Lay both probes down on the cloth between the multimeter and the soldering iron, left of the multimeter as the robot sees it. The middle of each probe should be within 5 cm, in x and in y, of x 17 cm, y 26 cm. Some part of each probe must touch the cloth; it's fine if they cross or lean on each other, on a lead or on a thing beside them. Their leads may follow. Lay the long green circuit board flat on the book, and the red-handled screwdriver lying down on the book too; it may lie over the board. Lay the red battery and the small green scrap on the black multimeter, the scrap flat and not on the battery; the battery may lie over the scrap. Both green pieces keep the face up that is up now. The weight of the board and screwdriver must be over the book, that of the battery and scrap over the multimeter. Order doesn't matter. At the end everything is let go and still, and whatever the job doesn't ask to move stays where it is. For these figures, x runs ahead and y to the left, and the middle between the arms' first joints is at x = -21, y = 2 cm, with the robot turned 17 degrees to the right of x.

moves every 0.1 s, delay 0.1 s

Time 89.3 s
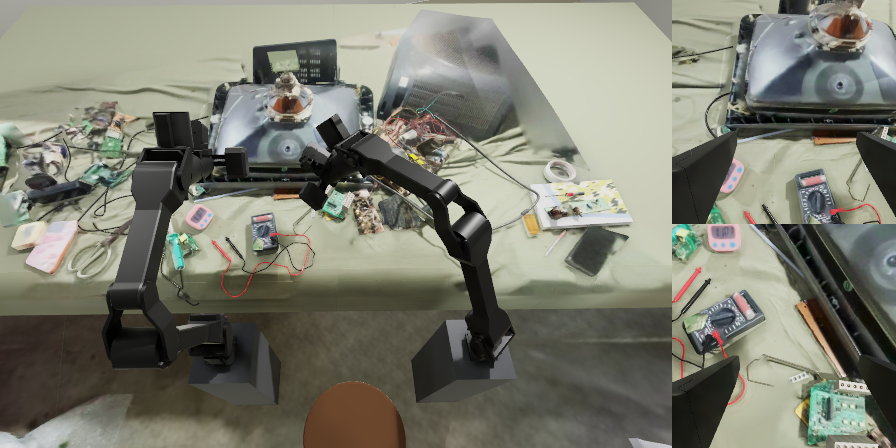C557 R488679395444577529545499589084 L432648386502564577600497500086

R618458525503535503500
R618464510503535503500
R613471496503534503500
R606476486503532504500
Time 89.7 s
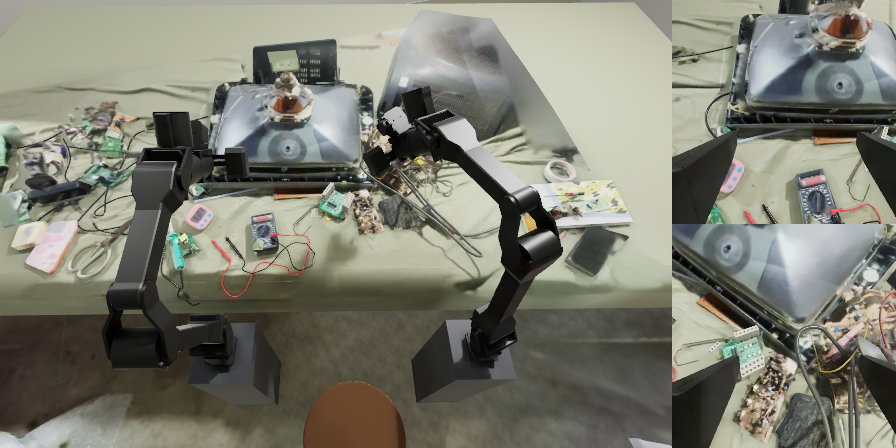C557 R535662404462573556582498558084 L432648386502564577600497500086

R595483478503530504500
R581487473504528503500
R567493471503525502500
R552495474503520502500
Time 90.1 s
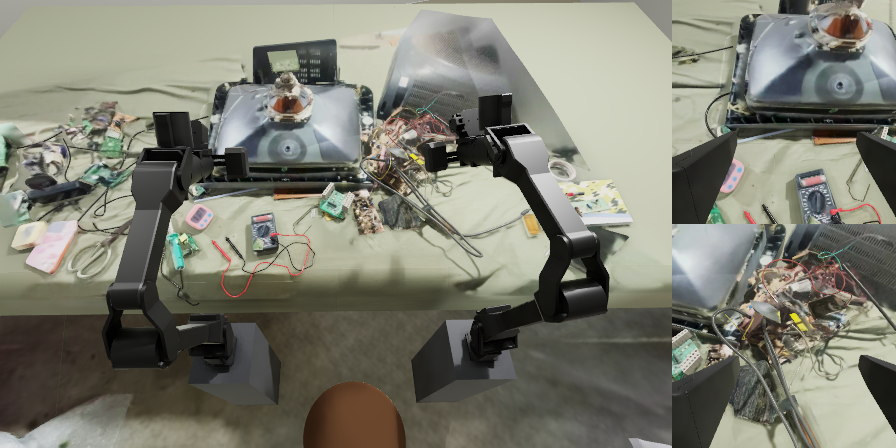C557 R571655395485569571598500520084 L432648386502564577600497500086

R538499480502515501500
R521500487501508501500
R508499495501503500500
hold
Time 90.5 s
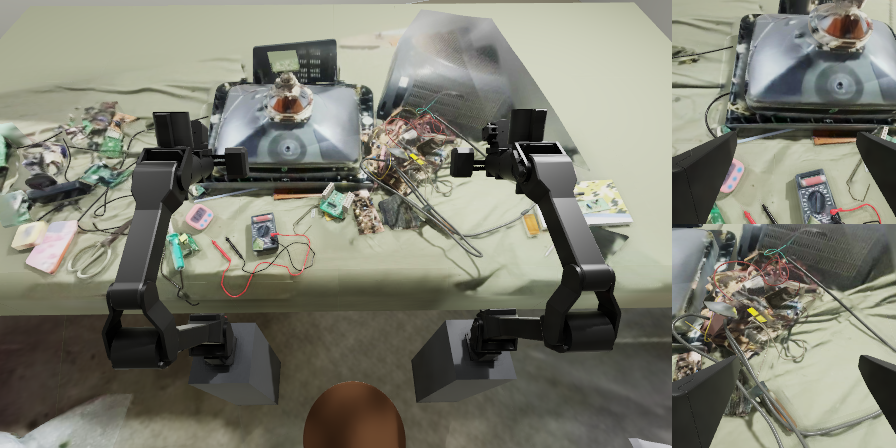C557 R584654388497567574600501502084 L432648386502564577600497500086

hold
hold
hold
hold
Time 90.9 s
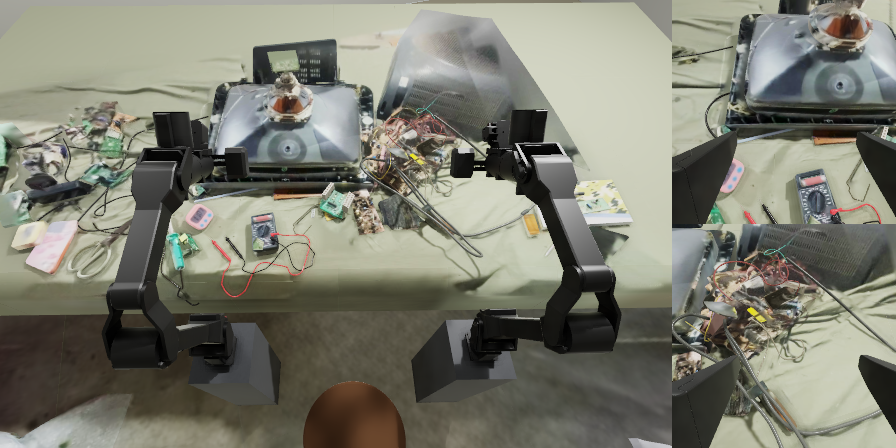C557 R584654388497567574600501503084 L432648386502564577600497500086

hold
hold
hold
hold
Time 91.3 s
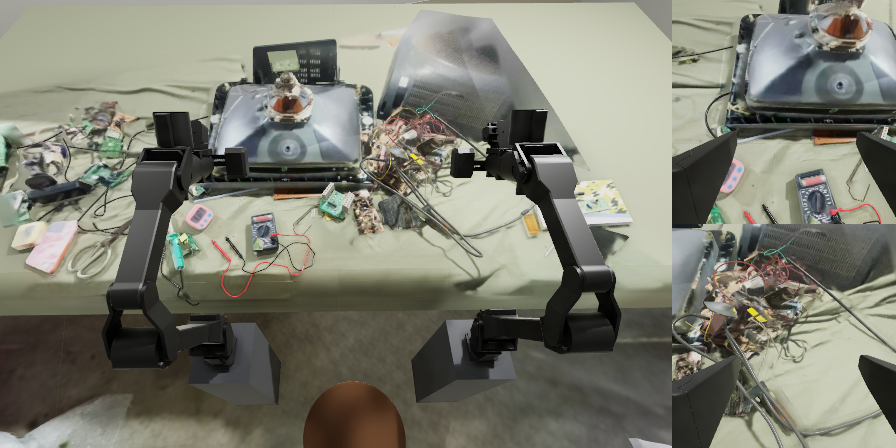C557 R584654388497567574600501503084 L432648386502564577600497499086

hold
hold
hold
hold
